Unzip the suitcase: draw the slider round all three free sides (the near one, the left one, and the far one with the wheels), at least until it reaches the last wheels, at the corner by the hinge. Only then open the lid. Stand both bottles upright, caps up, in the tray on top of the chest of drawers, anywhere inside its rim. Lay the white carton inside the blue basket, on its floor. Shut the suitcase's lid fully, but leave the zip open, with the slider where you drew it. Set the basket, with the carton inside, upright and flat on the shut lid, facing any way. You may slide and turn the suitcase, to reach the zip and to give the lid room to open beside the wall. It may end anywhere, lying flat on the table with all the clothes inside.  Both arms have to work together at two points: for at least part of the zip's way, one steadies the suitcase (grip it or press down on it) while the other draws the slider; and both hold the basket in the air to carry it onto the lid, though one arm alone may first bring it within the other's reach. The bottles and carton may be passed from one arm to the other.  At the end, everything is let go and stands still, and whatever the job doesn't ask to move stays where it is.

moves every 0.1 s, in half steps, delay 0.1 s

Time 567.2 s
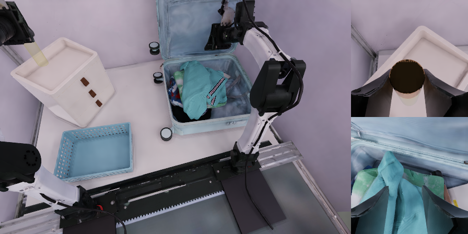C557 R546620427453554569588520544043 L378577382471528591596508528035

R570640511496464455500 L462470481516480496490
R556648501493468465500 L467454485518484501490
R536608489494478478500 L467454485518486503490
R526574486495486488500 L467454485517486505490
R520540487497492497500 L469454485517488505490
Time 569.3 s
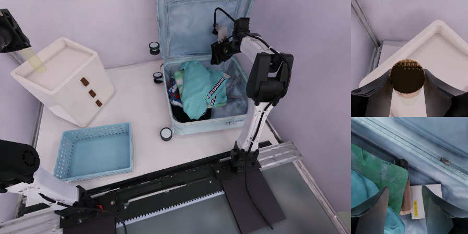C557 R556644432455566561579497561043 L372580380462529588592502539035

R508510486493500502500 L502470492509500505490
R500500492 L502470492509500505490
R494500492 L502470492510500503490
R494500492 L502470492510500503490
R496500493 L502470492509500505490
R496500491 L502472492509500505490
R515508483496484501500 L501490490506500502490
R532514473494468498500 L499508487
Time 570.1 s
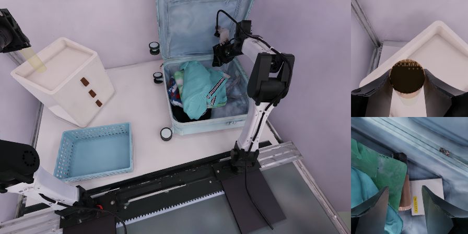C557 R558646431455566560579499561043 L371580380462529588592502539035

R549522466493456496500 L499520487502500501490
R557526466493448494500 L499522487
R543530462493448494500 L498508493508500502490
R526534459493448496500 L498500493510500503490
R505542460494462500500 L497492495510500503490
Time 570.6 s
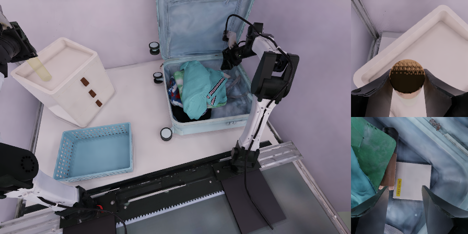C557 R570650428447569549566497575043 L372589379462533587592502539035

R489546464493472502500 L497500495508500502490
R481550470495482503500 L499498498506500502490
R481560472495488505500
R482558476496492505500
R479548484499494504500
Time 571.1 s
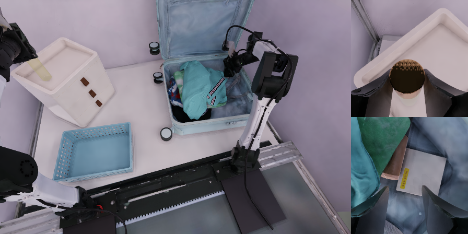C557 R570659423442570540555498583043 L371589379462530587592502539035

R479536480 L499500498502500501528
R476530473 L499500498502500501528
R471518469 L499500498502500501528
R467506470
R473496476 L501498496
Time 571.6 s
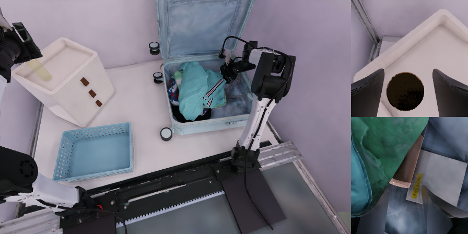C557 R567667420439569539553499585042 L371589379462529588592502540062

R478486488 L502498494
R480486488 L508490477
R482486489 L517480459
R482486489 L522474448
R482486489 L523472444
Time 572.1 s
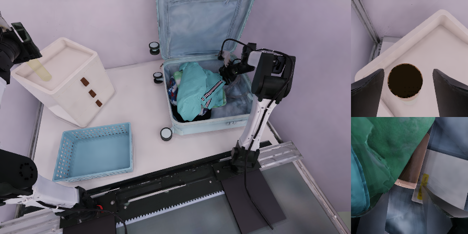C557 R566668419439569540554499584042 L372587377461527588592502540062

R482486489 L521484452
R482486489 L515506469491500495500
R482486489 L511522476487502494500
R484486489 L510530480485500494500
R488488491 L512526478487502494500
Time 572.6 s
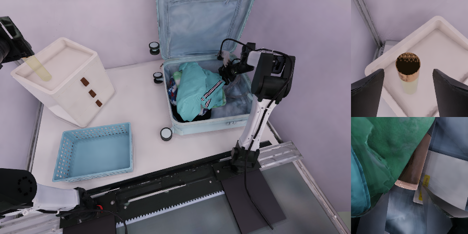C557 R565667419440570540554498584042 L375580370461523589592502540062

R494492490 L513518476489500495500
R500498492 L513512475491500495500
R501500490 L513510476491500495500
R500500492 L512512480491502495500
R500500492 L508516486491502495500
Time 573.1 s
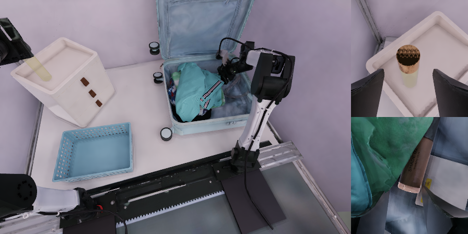C557 R564666418440570540554498584042 L376579367461525589592502540062

R500500492 L507518489491502495500
R500500492 L506518491493500496500
R500500492 L504516493492500498500
R500500492 L504516493492500498500
R502500492 L505516495492502498500
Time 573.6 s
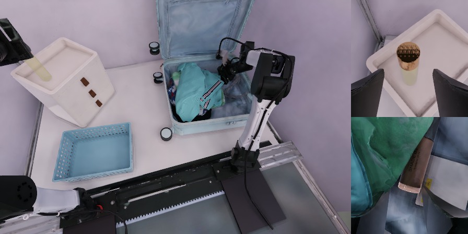C557 R564666418440570540554498584042 L376579366461525589592501540062

R502500492 L505518495492502498500
R502498494 L505518495492502498500
R501498496 L505518495492502498500
L505518495492502498500
L505518495492502498500
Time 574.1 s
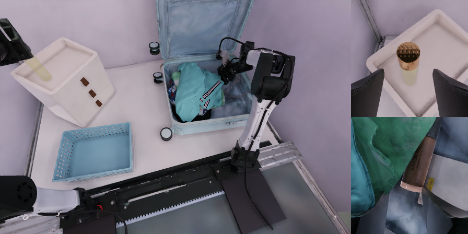C557 R564666418440570539554499584042 L376579366461525589592501540062

L504516495492500498500
L503514497494500498500
L503510497
L502504499
hold
